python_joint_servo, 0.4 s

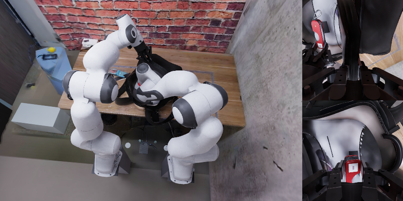R joints 0 6 34 -137 -23 147 135, 448 25 158, 19 -7 -98, -77 61 -19, 31. L joints -8 12 -3 -101 -32 107 -95, 573 27 329, -15 -49 -86, 79 -58 20, 14. Camera -196 -33 1206, 47 2 -88, 8 -100 2
right.servo_j([-0.007, 0.099, 0.585, -2.394, -0.407, 2.565, 2.358])
right.gripper.move(0.031)
left.servo_j([-0.135, 0.209, -0.049, -1.765, -0.554, 1.864, -1.663])
left.gripper.move(0.014)

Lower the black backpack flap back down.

right.servo_j([-0.008, 0.138, 0.575, -2.392, -0.459, 2.591, 2.394])
right.gripper.move(0.000)
left.servo_j([-0.133, 0.212, -0.051, -1.767, -0.562, 1.865, -1.648])
left.gripper.move(0.000)
